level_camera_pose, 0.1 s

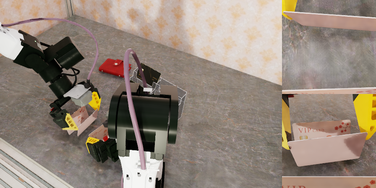R -100 596 494, -72 21 66, 68 1 74, 85. L -159 592 545, 55 76 -34, -56 3 -83, 84. Camera 652, 0 68 74, 100 0 0
R475649374428521566568501574085 L460648386555576466444503417084

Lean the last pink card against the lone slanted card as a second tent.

R475649374428521566568501574082 L460646385557573463442504419082
